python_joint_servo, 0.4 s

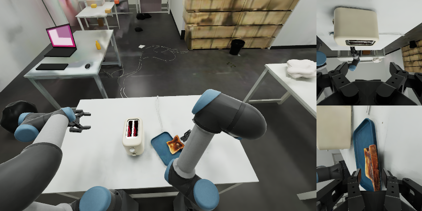R joints -220 -65 121 -91 -62 -73, 369 -237 58, -26 83 -50, 16 -48 -87, 42. L joints -152 -88 115 -93 -152 -59, 400 366 303, 24 -87 -44, 97 23 7, 85. Camera -85 -33 973, 66 -3 -75, -5 -100 -1
right.servo_j([-3.847, -1.136, 2.120, -1.583, -1.088, -1.269])
right.gripper.move(0.042)
left.servo_j([-2.658, -1.538, 2.007, -1.621, -2.648, -1.023])
left.gripper.move(0.085)

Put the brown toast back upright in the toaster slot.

right.servo_j([-3.813, -1.126, 2.185, -1.670, -1.058, -1.301])
